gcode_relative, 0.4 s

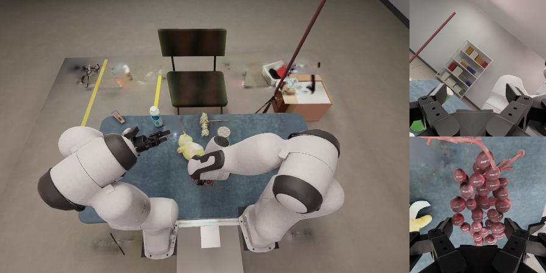R 214 41 92, -13 31 -94, -98 11 18, 73. L 348 178 320, 20 -96 20, -76 -3 64, 85. Camera -134 31 1109, 51 -3 -86, -5 -100 0

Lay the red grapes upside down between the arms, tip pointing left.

T1 G91 G1 X-7.1 Y-2.4 Z-32.1 A-7.1 B-0.8 C3.3 S32.6
